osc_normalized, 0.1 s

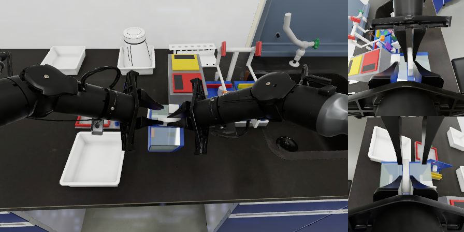R 302 -18 240, 28 74 -61, 91 1 42, 10. L 301 20 265, 28 -76 -59, -90 2 -45, 29. Camera 2 -3 604, 66 -3 -75, -2 -100 3

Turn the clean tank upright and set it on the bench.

[0.000, 0.000, 0.000, -0.008, -0.013, 0.007, 1.00, -0.021, 0.084, 0.052, 0.022, -0.029, -0.007, 0.33]
